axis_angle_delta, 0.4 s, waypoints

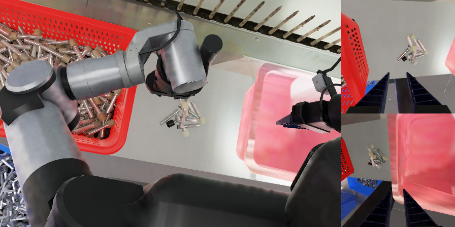R 263 -226 266, 1 26 -97, -2 -96 -26, 26. L 292 81 188, 1 -12 -99, 2 -99 12, 39. Camera 98 208 966, 18 -18 -97, 16 -96 21

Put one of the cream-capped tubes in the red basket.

right position: 0.0 0.0 0.0; gripper: 2.6
left position: 0.9 -7.6 -8.2; rotation: 1.00 0.07 0.00 6.1; gripper: 3.9
